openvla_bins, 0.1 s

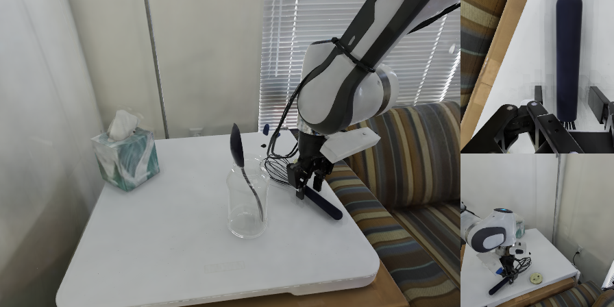R 194 92 678, 4 88 48, -85 28 -44, 53. Camera 453, -2 -86 -51

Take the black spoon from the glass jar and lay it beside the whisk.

128 120 123 128 128 128 153
